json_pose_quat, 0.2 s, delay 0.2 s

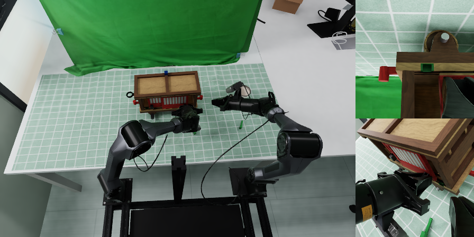R 327 -151 180, 43 76 -49, 64 -64 -43, 0. L 357 -22 91, 74 4 -67, -5 100 0, 14. Camera -170 45 951, 48 -3 -88, -5 -100 1
{"right": {"position": [0.327, -0.151, 0.180], "rotation": [0.356, -0.833, -0.229, -0.357], "gripper": 0.000}, "left": {"position": [0.357, -0.022, 0.091], "rotation": [0.405, -0.024, 0.914, 0.009], "gripper": 0.014}}

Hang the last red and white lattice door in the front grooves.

{"right": {"rotation": [0.355, -0.833, -0.229, -0.357]}, "left": {"position": [0.361, -0.022, 0.085], "rotation": [0.416, -0.024, 0.909, 0.012], "gripper": 0.000}}
